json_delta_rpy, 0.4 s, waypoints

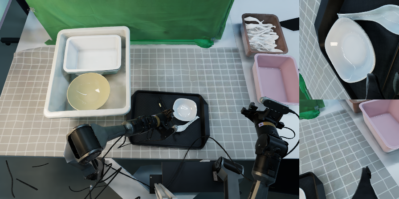R 218 -387 275, 74 -32 -59, -39 -92 0, 53. L 232 -60 72, 35 -59 -72, -41 60 -69, 27. Camera -26 43 943, 38 0 -93, 2 -100 1

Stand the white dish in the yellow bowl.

{"right": {"position": {"x": -0.1, "y": 0.0, "z": -0.1}, "grip": 0.54}, "left": {"position": {"x": 20.4, "y": -32.4, "z": -34.6}, "rotation": {"roll": -0.3, "pitch": -0.1, "yaw": 0.5}, "grip": 0.28}}
